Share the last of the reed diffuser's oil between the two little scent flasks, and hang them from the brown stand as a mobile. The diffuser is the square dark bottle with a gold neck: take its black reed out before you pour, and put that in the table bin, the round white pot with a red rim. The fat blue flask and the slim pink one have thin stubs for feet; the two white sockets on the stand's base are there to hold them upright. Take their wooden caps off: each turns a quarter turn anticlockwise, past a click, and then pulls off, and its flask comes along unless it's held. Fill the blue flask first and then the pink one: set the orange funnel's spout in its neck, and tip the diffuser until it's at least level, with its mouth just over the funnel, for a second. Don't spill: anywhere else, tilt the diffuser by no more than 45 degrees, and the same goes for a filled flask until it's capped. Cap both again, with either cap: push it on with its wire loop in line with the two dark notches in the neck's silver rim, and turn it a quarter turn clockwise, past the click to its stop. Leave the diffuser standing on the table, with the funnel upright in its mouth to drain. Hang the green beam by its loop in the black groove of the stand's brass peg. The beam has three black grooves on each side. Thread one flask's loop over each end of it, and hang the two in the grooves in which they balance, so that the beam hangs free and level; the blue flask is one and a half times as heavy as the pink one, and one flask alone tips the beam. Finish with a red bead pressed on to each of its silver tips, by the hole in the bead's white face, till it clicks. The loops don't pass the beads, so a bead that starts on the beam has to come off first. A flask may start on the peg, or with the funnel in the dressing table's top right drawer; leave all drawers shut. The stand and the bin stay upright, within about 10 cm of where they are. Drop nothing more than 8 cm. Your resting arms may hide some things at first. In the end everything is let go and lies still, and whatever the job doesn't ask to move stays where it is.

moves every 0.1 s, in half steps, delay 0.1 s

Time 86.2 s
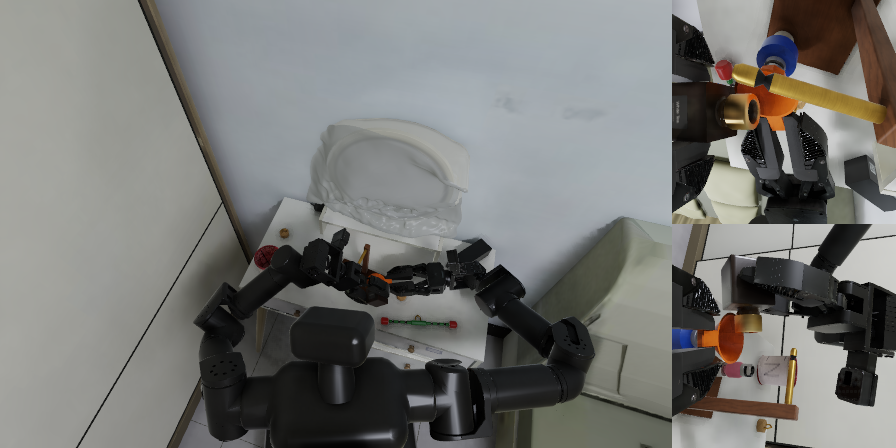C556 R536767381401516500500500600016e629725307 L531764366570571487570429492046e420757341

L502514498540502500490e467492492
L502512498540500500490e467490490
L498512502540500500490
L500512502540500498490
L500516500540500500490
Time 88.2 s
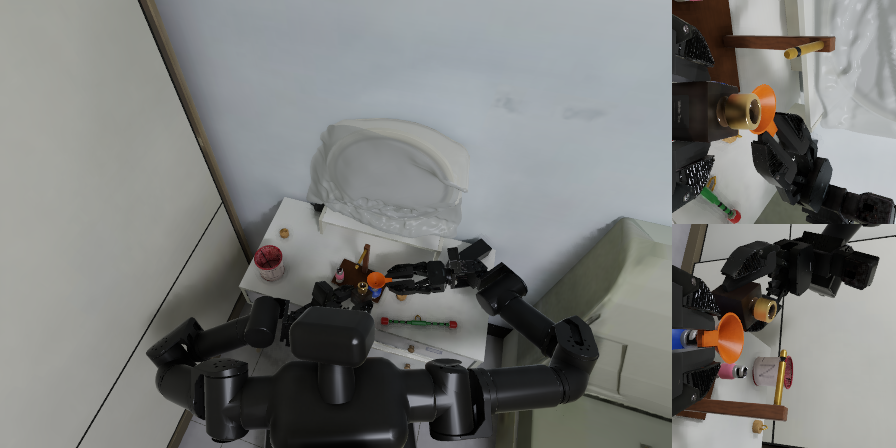C556 R536763380401517500500501600016e629722306 L518768372573540556565484426046e392757316

R488480505502512500490 L446486543518506507490
R478488505500524500490 L442486545520508507490
R476494497498522500490 L443490547519504509490
R470498496498522502490 L444490545519504509490
R464496502500524502490 L444486545520506507490
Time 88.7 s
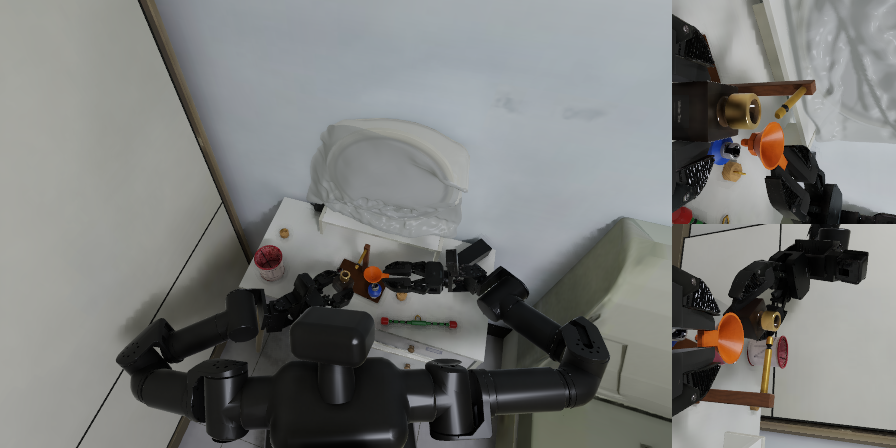C556 R532759382403517515515500599016e631716303 L505766381574536556560500420046e381745311

R466498498500520500490 L444490545518504507490
R458500504500520500490 L447494547519504509490
R449504511498524500490 L447494553521504509490
R452502505498518502490 L455496551516502507490e493492484
R450500505500518502490 L463502554516498507490e502508494
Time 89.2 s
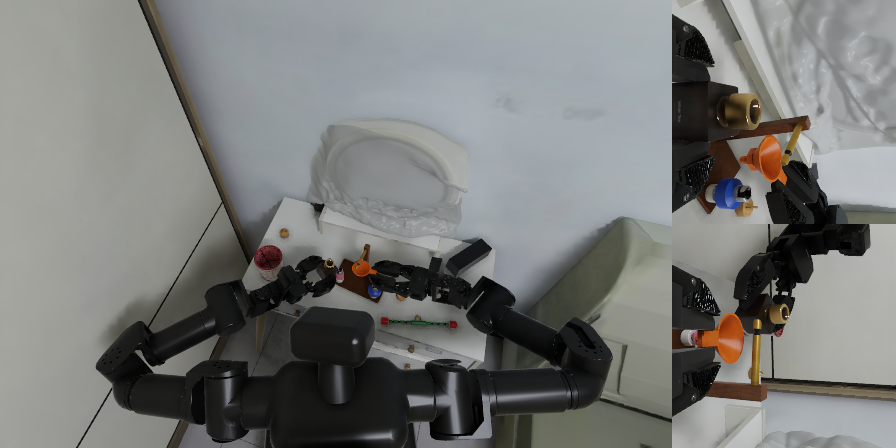C556 R523760385408517536536500593016e631715302 L493764392575532558555518419046e375737306

R451504513500520500490 L471504558516498505490
R450502505498516500490 L473504556514498505490
R472498502500508500490 L486502533508498504490
R476494501502508502490 L493502526506498502490
R478496509500510500490 L494502528508498502490
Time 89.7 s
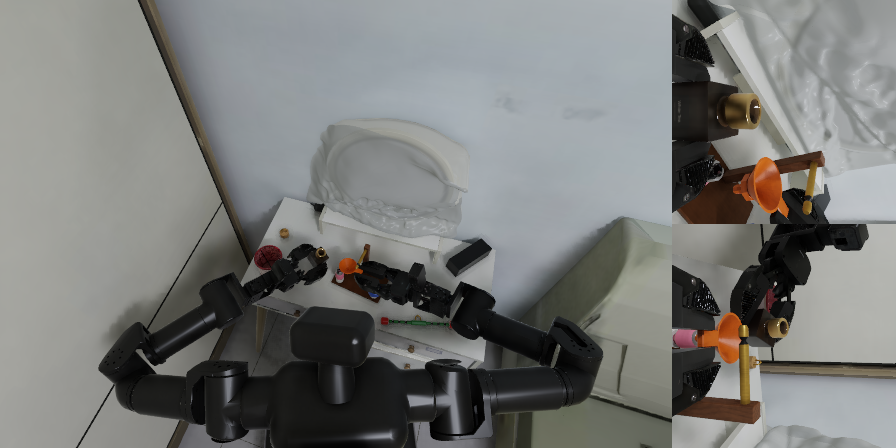C556 R513761388414517548549501587016e630721304 L487765403573529562555529422046e376739306

R474498503500508500490 L490504531508498502490
R480496505500508500490 L493502524506498502490
R482496503500506502490 L497502520
R486496503 L497500518504500502490
R488496503502504500490 L495502516
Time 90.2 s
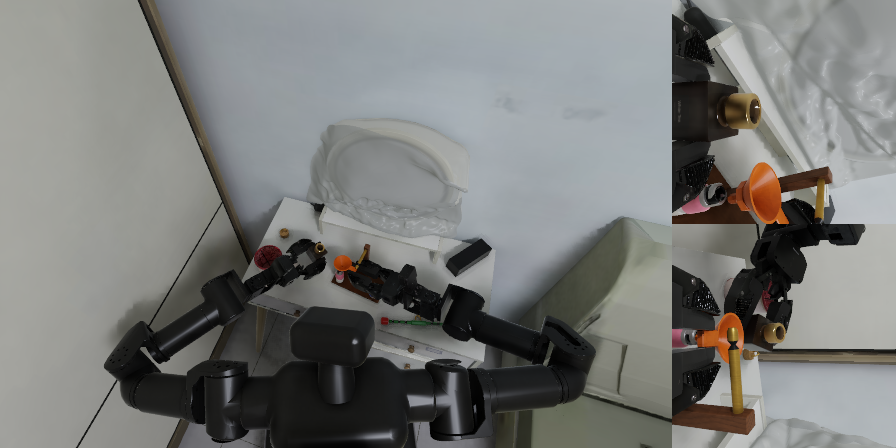C556 R509761389418517554555501583016e629725306 L485766408571527564556533424046e378741307

R490498503 L497500516504498502490
R488496501500504500490 L499500514506498502490
R490498503 L497500514
R492496500 L497500510
R498496502 L500498504
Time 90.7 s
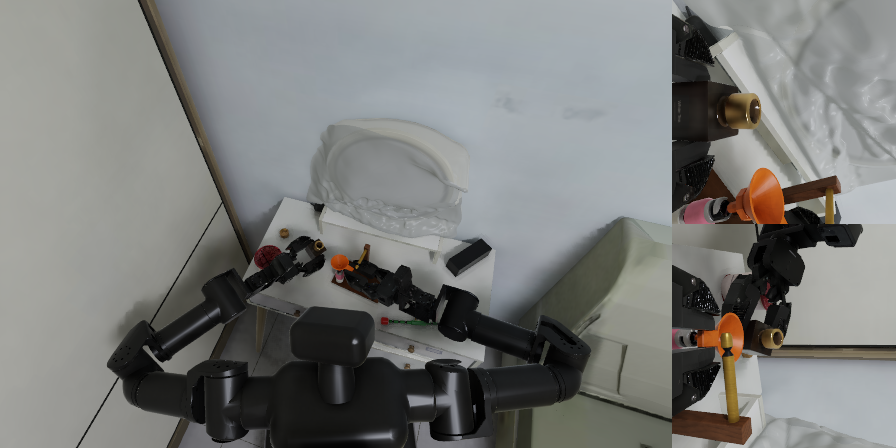C556 R507761390419517557558501582016e628728308 L484766412570527566556536425046e378742308

L502496502
L502496502
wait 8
R500510498
R500518498
R500522498
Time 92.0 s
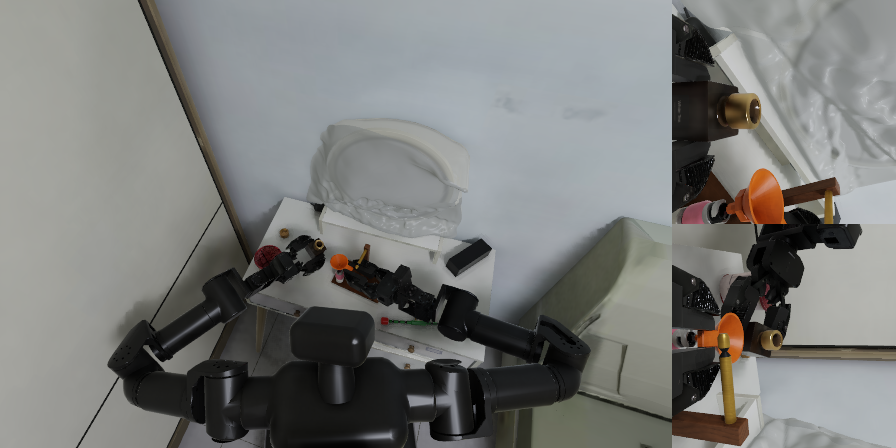C556 R506761390419517557558500582016e628728308 L484766412571526566556536426046e379743309

R500520498
R500518498
R502518500
R502518500
R500518500
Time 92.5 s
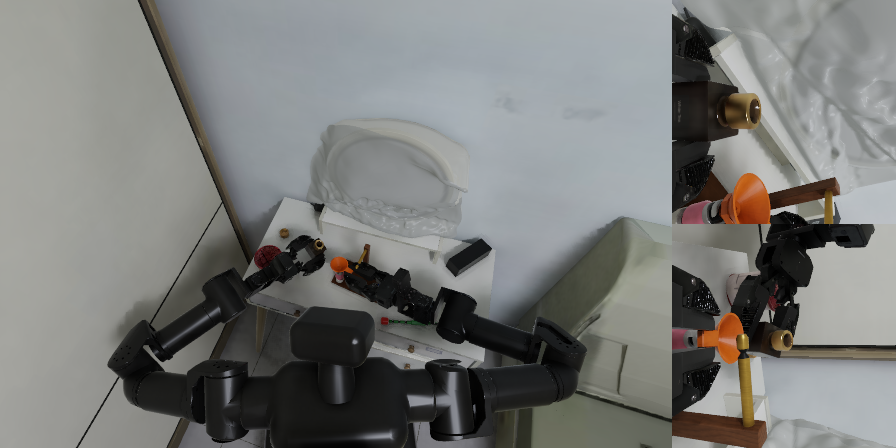C556 R506765390419517557558500582016e627730308 L484766412571526566556536426046e379743309

R500512498
R500508498
hold
R500504498
hold
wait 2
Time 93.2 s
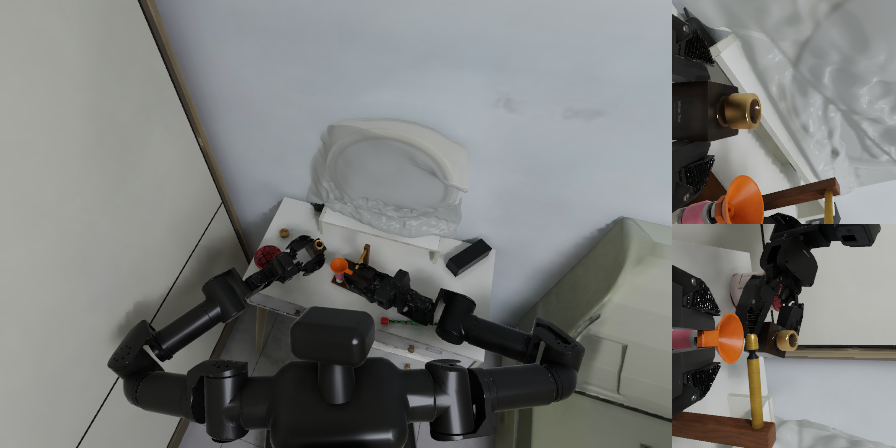C556 R506767390419517557558501582016e627731308 L484766412571526566556536426046e379743309

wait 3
L513512487
L529524476
L534528468502502504490
L530524472505500510490
L515510485513500519490
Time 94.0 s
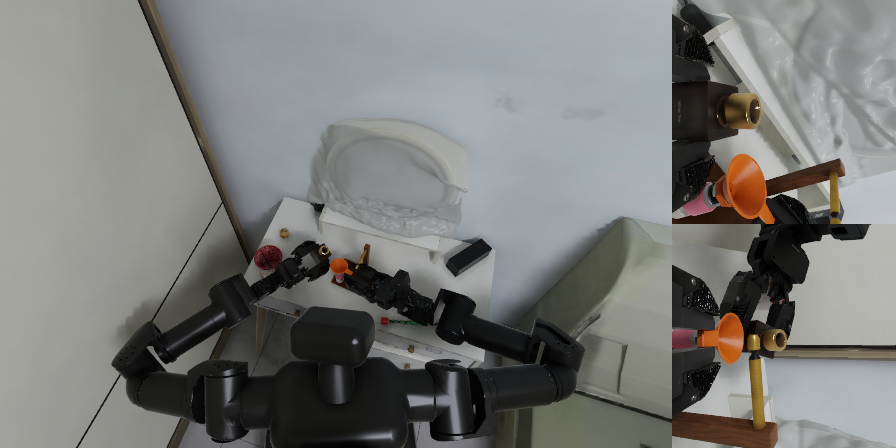C556 R506767390419517557558501582016e627731308 L488770408570527567556539426046e380745309

L510496491519502525490
L502490498524500529490
L502490498524500531490
L504490496522500531490
L504486496522500529490
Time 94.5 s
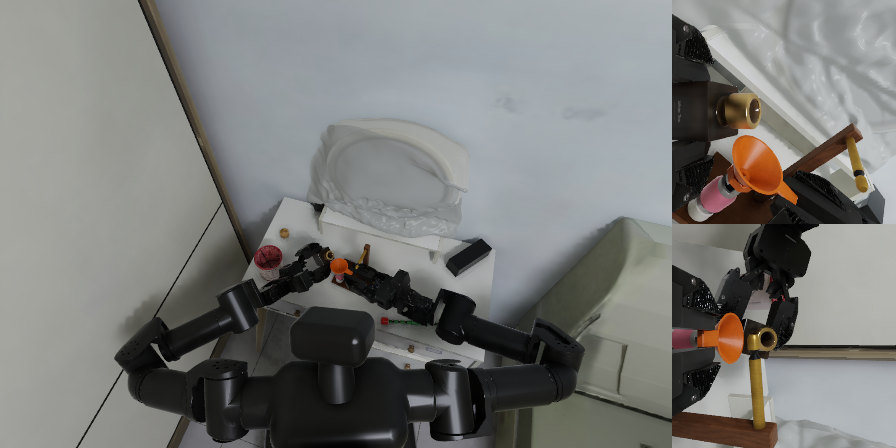C556 R506767390419517557558501582016e627731308 L489770407563530572543563436046e381744312

L504484496522502529490
L504486498522502529490
L502486498524500529490
L502486498524500531490
L504488496522500531490
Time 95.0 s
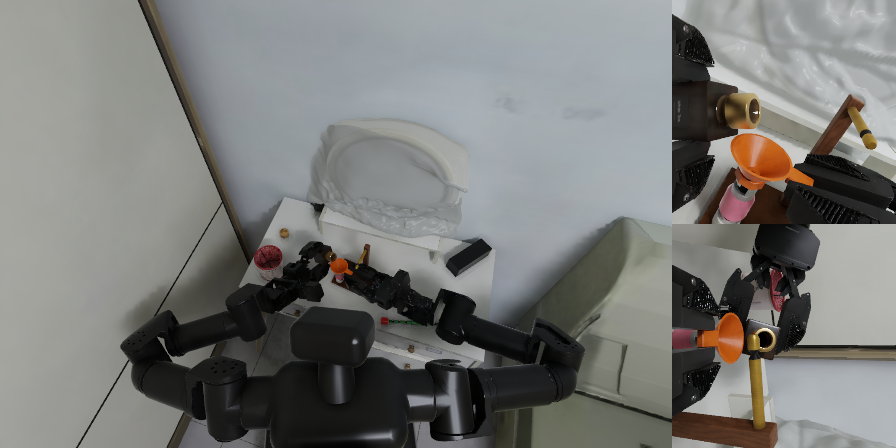C556 R506767390419517557558501582016e627731308 L489766408554531578524584451046e382743317

L504486498522500529490
L504488496522502529490
L502488496522502531490
L504488496522500531490e518492533
L506488496524500529490e522492537
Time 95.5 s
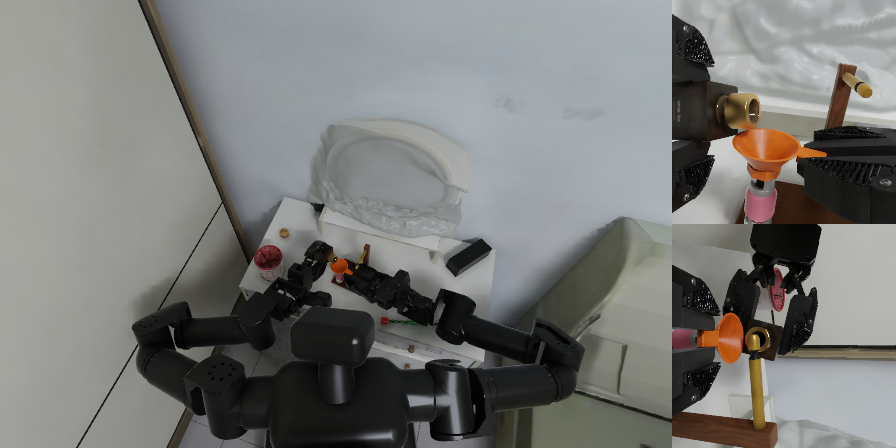C556 R506767390419517557558501582016e627731308 L489763408546529584499595468046e386740325

L508488494524500529490
L504488496522500531490
L504484498522500531490
L502482498524500531490
L502488498515500519490e515488519
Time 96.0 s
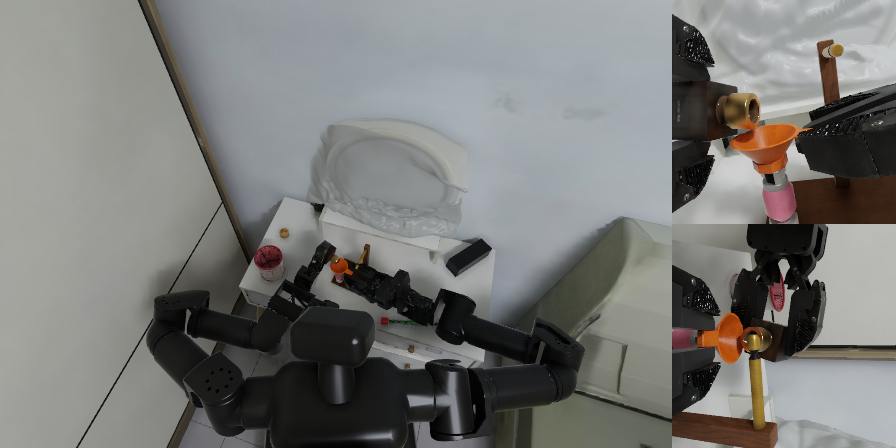C556 R506767390419517557558501582016e627731308 L491760406540523589473596487046e392735336

L500498500504500506490e500506496
L494502502
L496498502
L496498502
L496498502
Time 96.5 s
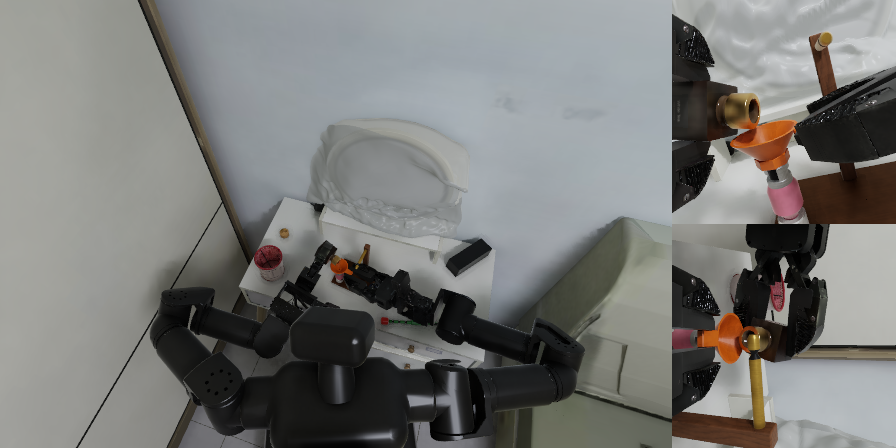C556 R506767390419517557558501582016e627731308 L491759406539521590468594491046e394734338

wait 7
L498508500491500486490
L498516502481500475490
L496518500476500469490
L496510502476500467490
L494510502476500467490
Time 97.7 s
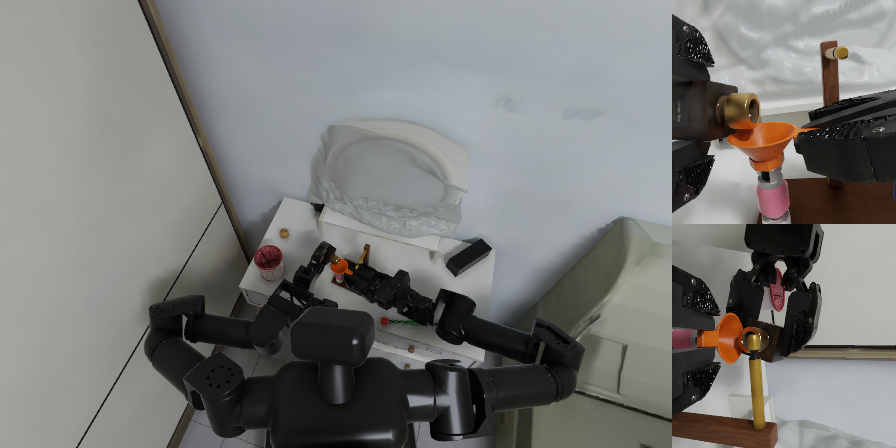C556 R506767390419517557558501582016e627731308 L491762407543526587484596479046e389739331

L494506504478500467490
L496506502478500467490
L496508502476498467490
L496510502476498467490
L498510502476500467490
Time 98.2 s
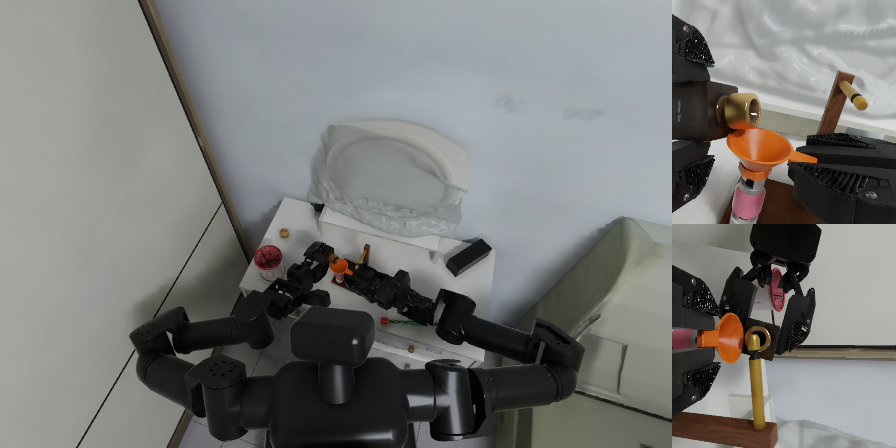C556 R506767390419517557558501582016e627731308 L490765407551530580512590459046e384744320

L498512502476500469490
L496510504476498469490
L498512502476498467490e496520470
L498512502478498467490e498520470
L496512502476500469490
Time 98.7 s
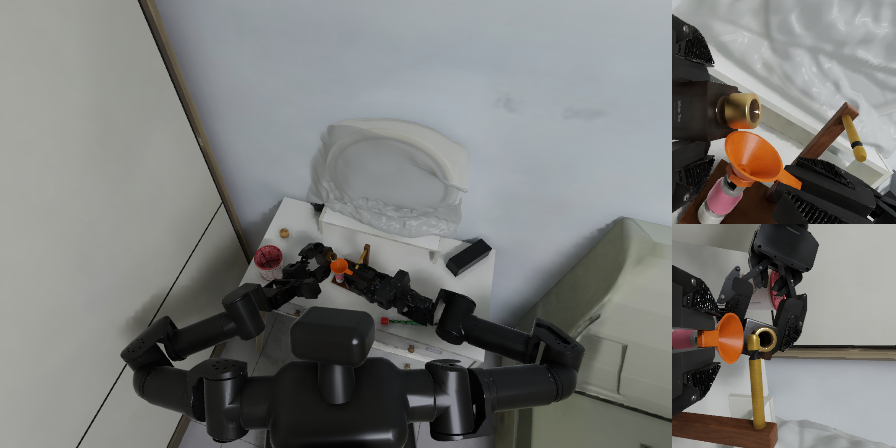C556 R506767390419517557558501582016e627731308 L490768407560531574535573441046e382747313

L498510502476500469490
L496508504476500469490
L498510500476500467490
L496510506478498467490
L497512510478494469490
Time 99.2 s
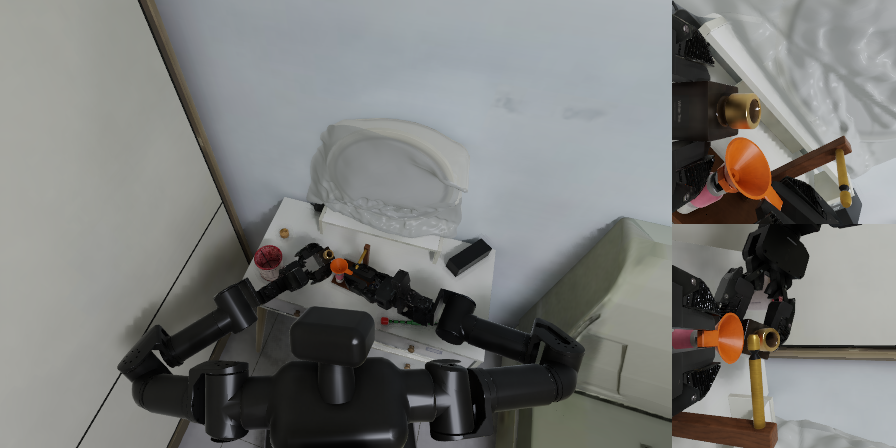C556 R506767390419517557558501582016e627731308 L490770407568528568552546429046e382750308

L496520532482484471490
L495522550486476473490
R500486500 L493528556489472475490
R500474500 L493526556489472475490
R500462502 L495526556489472475490e556558501
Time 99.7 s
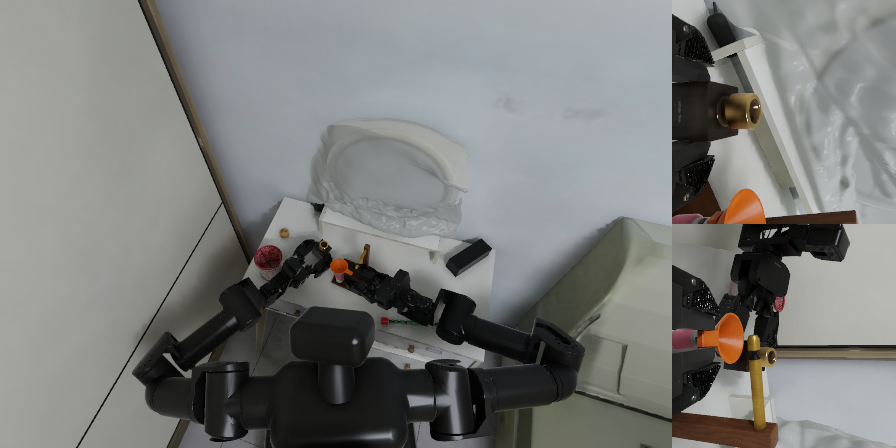C556 R506766389419517557558501582016e627731308 L488776418561521577573522436046e389759307

R500460502 L493526558489472475490e562558500
R488474495502516500490 L495526552489476477490
R473486487502530500490 L495526546491478478490
R458494470500532502490 L497522526495488486490
R458498468500532502490 L502522508498496494490
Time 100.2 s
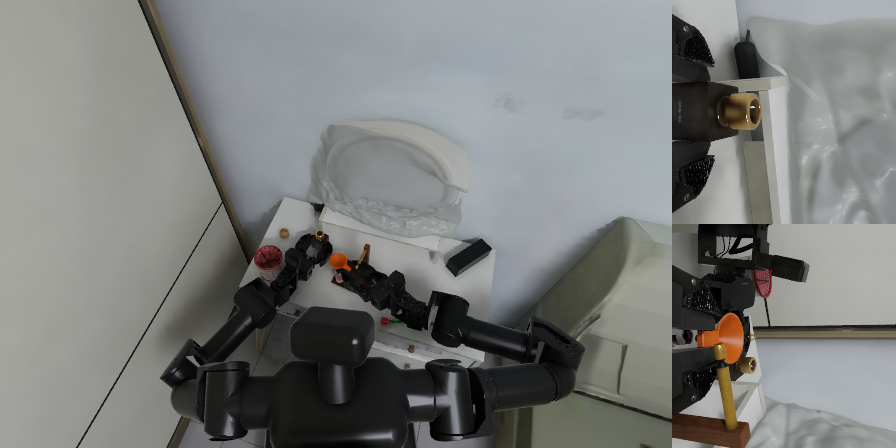C556 R504760390429517569570500572016e625734310 L485782431546518587588502453046e401770308

R457500480500530502490 L502524502
R458500494498528500490 L506524500
R459498518500526500490 L508514498
R456492539502524502490 L506504498
R465498556500520500490e423546558 L506500498
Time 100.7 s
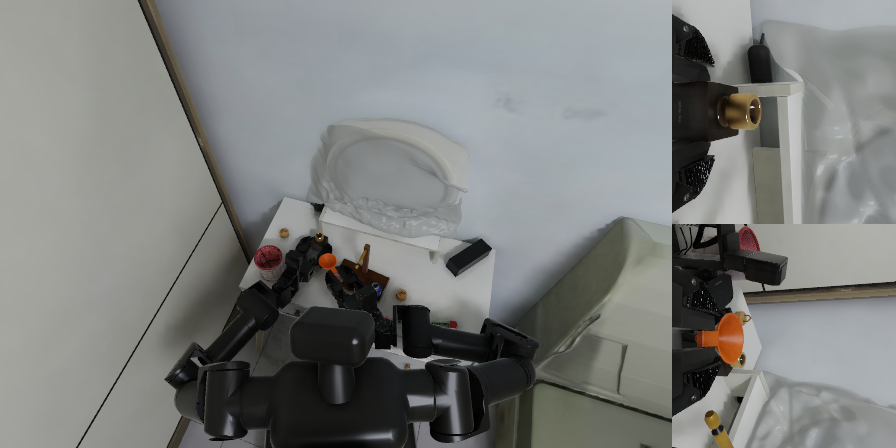C556 R494760390451516585587500550016e611754319 L485787432545519587589501454046e403772307

R472500564500516500490e435526554 L506500498
R482498571502514498490 L506500498
R486500571502512498490 L506500498
R492498571502510498490 L504498498
R495496560502508500490
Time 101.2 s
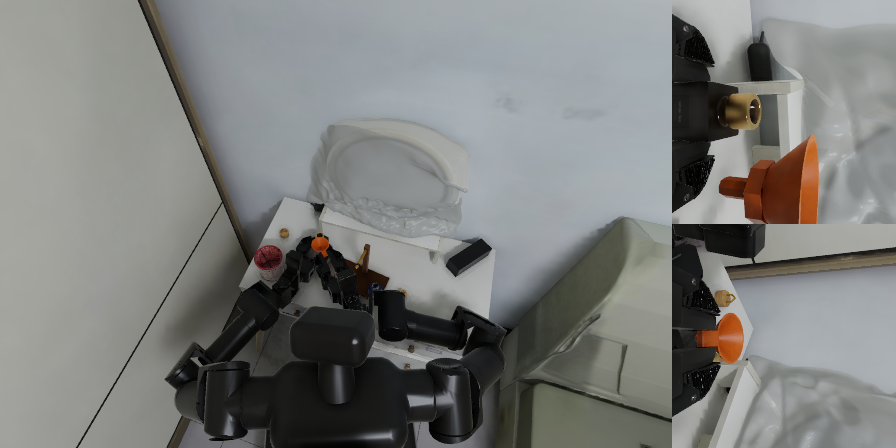C556 R488761405462516591592500539016e596762330 L485787431545518587589501454046e403772307

R497496548500508500490
R500498528
R499496524
R499498526502504500490
R499494526
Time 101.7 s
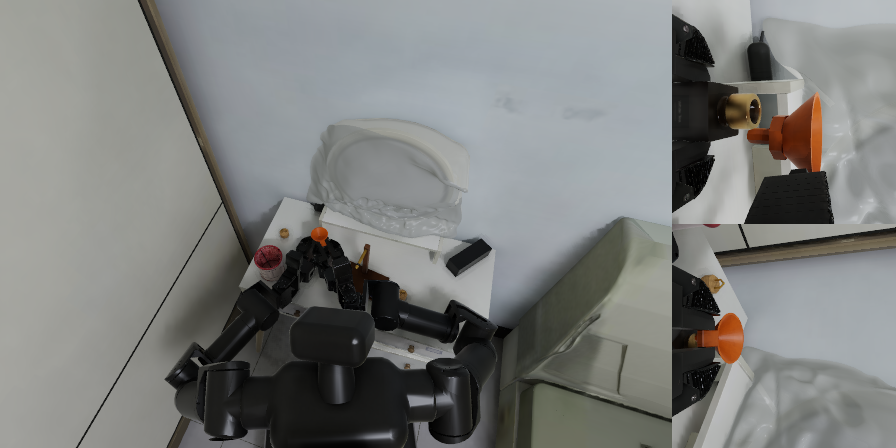C556 R487761414466517592594500535016e591762334 L485787431545518587589501454046e403772307

R499496522
R501494518
R501496518500504500490
R499496516
R499496516
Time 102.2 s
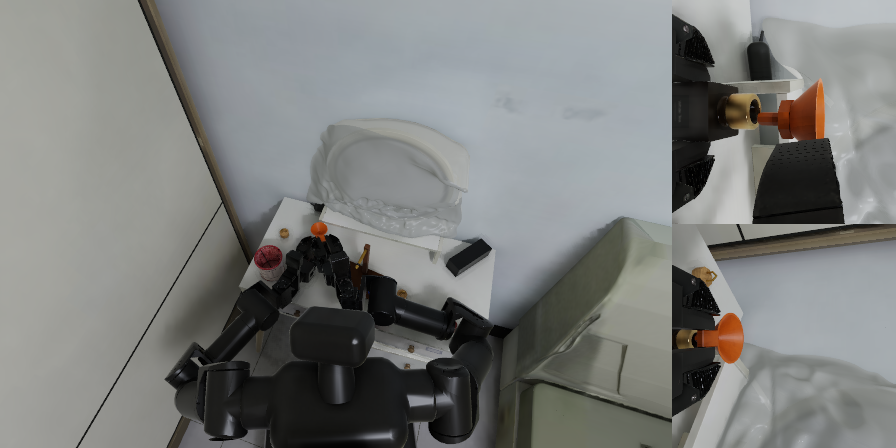C556 R486761418467516593594500533016e588763335 L485787431545518587589501454046e403772307

R501496514
R500496508
R502496504
R502496502
R502496502
R500496502
R500496502
R502496502
R502496502
R502496502
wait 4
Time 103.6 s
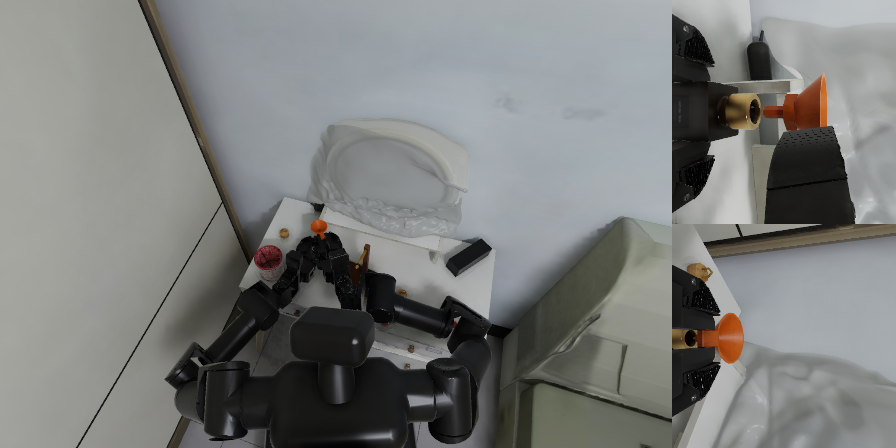C556 R486761420468516593595500532016e587762336 L485787431546518587589501454046e404772307

hold
R498508500 L500502500
R498518500498500502490 L500504500
R498526500 L500506500
R500528498 L498506502
R500522498 L498504502
R498520498
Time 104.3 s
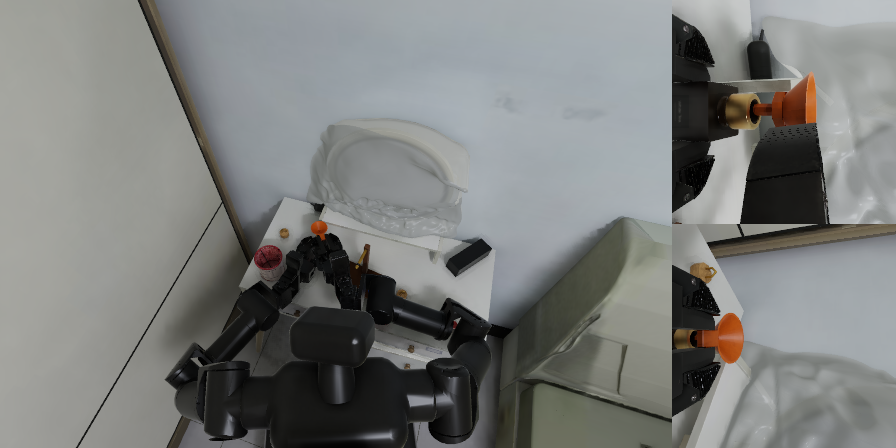C556 R486763420468516593595501532016e587763335 L486787431546518587588500453046e404772307

R500520498
R500522498
R500520498
R500516498
R500510498
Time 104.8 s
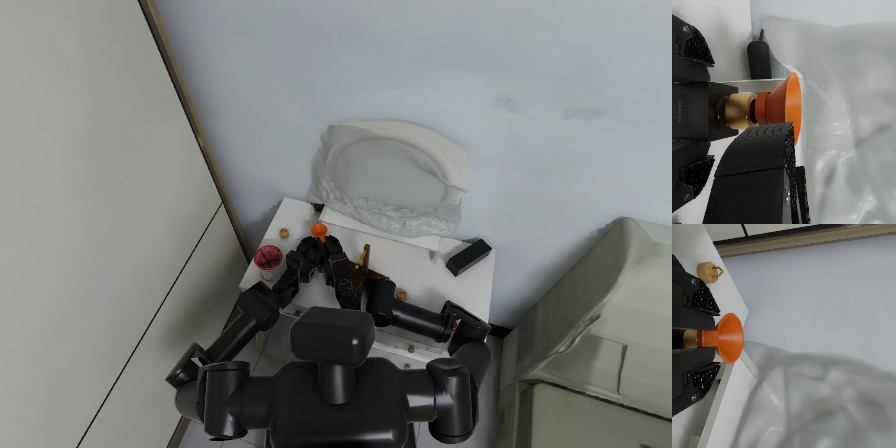C556 R486767420468516593595501532016e587764334 L486787431546518587588500453046e404772307

R500506498
R500506498
R498504498
hold
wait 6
R500500500500500500516
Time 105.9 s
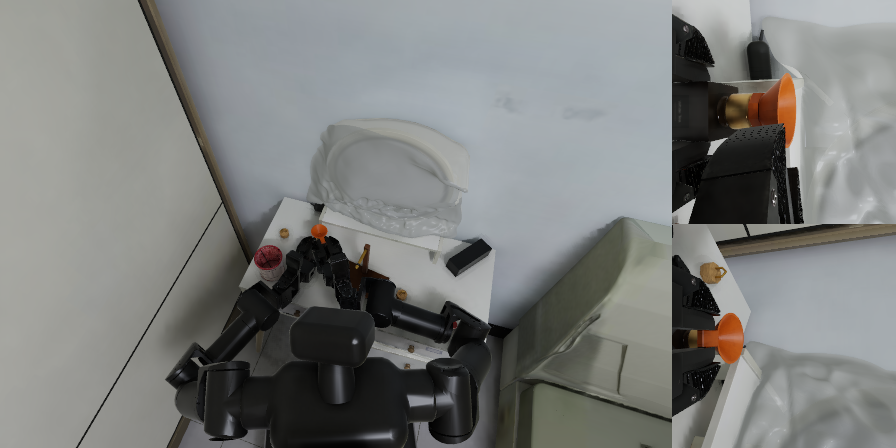C556 R486768420468517593595501532016e587764334 L486787431546518587589500453046e404772307

R500500500500500500516
R500500500500500500514
R500500500500500500507
hold
hold
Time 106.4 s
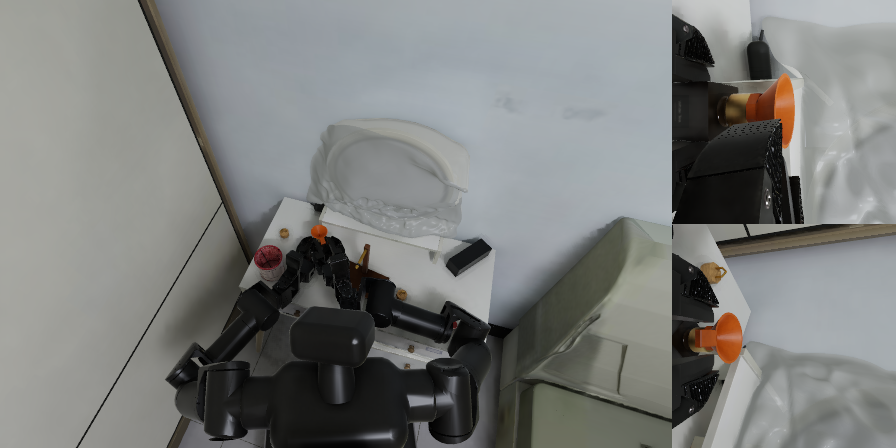C556 R486768420468517593595501532031e588764333 L486787431546518587589500453046e404772307

hold
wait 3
R509496475 L500500500500500500518
R517492451 L500500500500500500518
R518488431500502500517 L500500500500500500516
R514486427502506500517 L502496500502500498509
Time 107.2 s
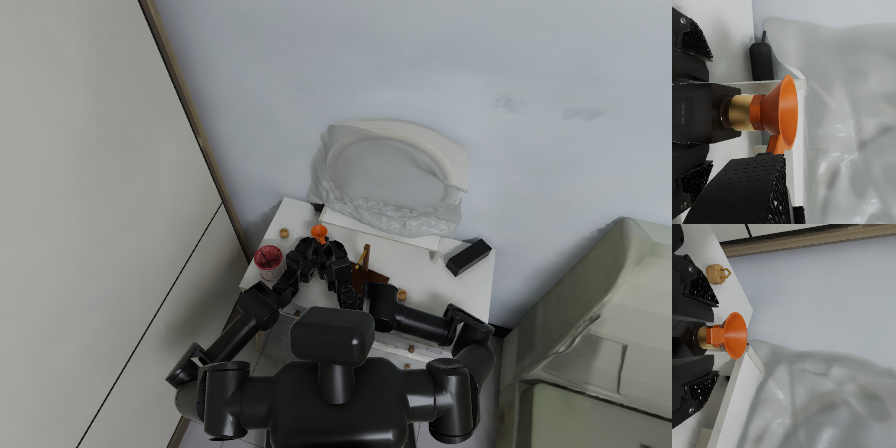C556 R489767414469517594595501531033e590765331 L485788431545519587589501454057e403772307

R505490446502504500514 L502496500
R501492444504510500506 L493494478500496500500
R504488436506520500500 L484488457500494500500
R494492428504516502500 L483488453500494498500
R500504436504516502500 L485474453496498502488
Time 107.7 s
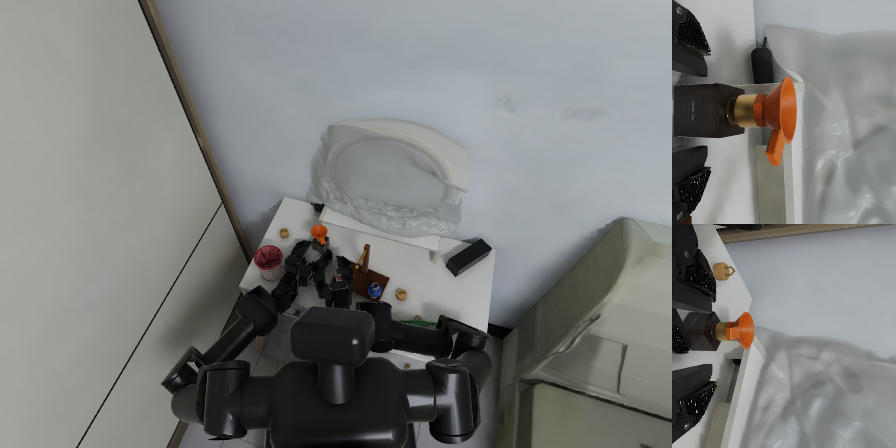C556 R491763399481513597598499519048e587770326 L483787427543518589590501456062e401771304

R510512437506518502500e468546438 L487456449494502506488
R503516454502510502500e476542435 L490456467498504504490
R511534473498504502500 L499452476494508506495
R524534491504506502500 L505442476489514511500
R525548489502506498500e517512447 L503412480493518512500
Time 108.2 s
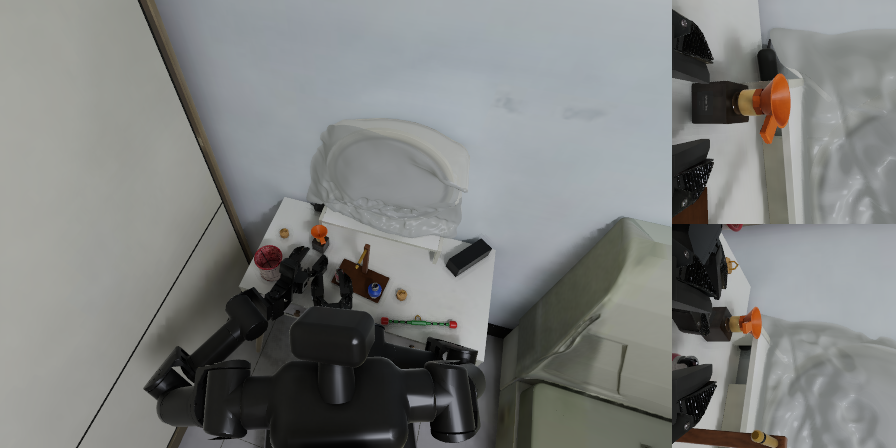C556 R494766389492507599600501508048e582777316 L481780417545527585588502453051e393765301

R512536491e505514452 L499438490496510508500
R520542497498502500500 L501442488496510508500e494480528
R526548505504502502500 L507438478491516511500e494474540
R532564502 L505412480493518510500
R518544499 L501436490496510506500
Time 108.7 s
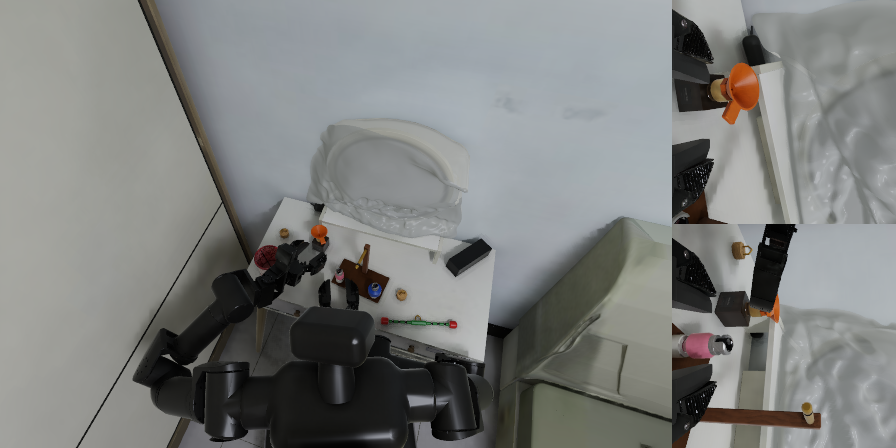C556 R499777388494505600600501506048e587778307 L482765412552539576581506442051e389757310

R508518500 L492440494495514510500
L489438489487524517500
L486438503495514512500
L469470526495514510500
L456506535487524513500
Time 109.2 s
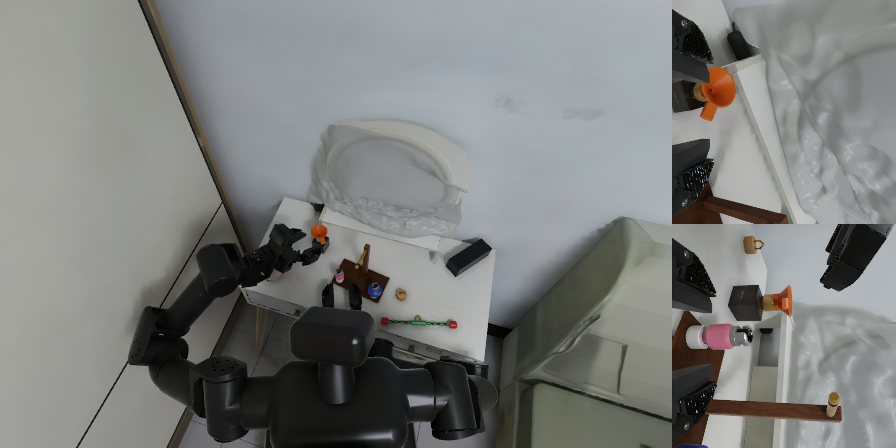C556 R501781388494505600600500506048e589778306 L480753410558550564571508430051e387745323

L454502537493514512500
L458508534495512510500
L460522534491520511500
L443526549491518513500
L447524547491520513500
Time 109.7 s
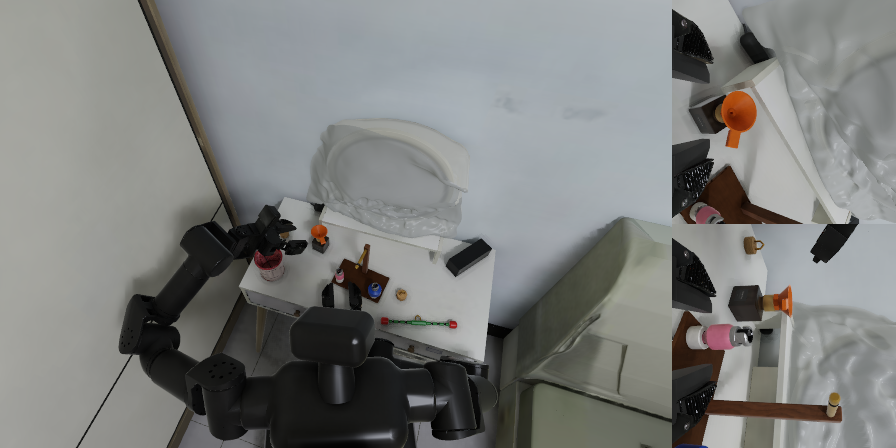C556 R501781388494505600600500506048e589778306 L469756418562561549557507418051e385735327

L447526547491520513500
L447526549491518513500
L449526547491518513500
L451526547491520513500
L451524547491520513500
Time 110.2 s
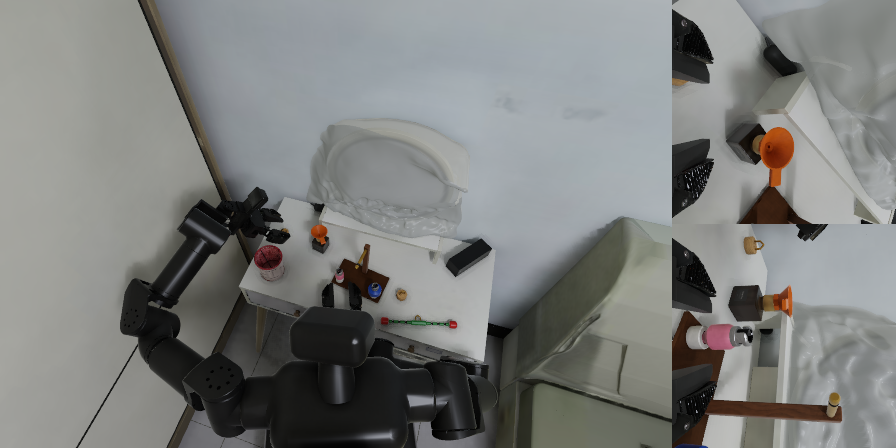C556 R501781388494505600600500506048e589778306 L456763430563571531540504408051e388727334

L454534545491518513500
L460540540493518510500
L470540532492514508500
L485540519496506504500
L500536508
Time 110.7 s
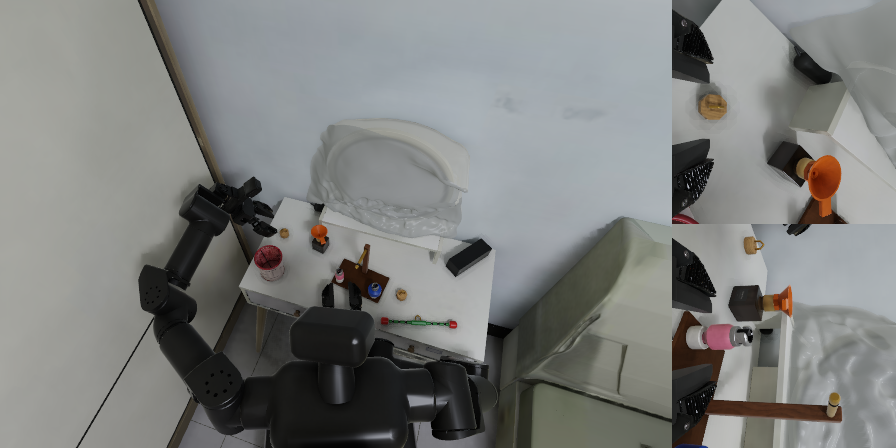C556 R501781388494505600600500506048e589778306 L445772439560578517526500404051e397724344

L504536500
L504530500
L504524500
L504520500
L504518500
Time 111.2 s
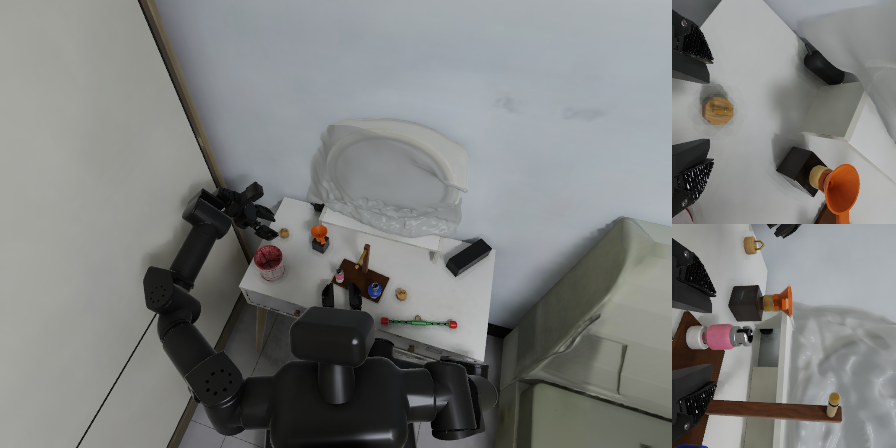C556 R501781388494505600600500506048e589778306 L445779439560578516526500403051e399727345

L502516500
L502514502500502500500
L504514502
L504512500
L504506498
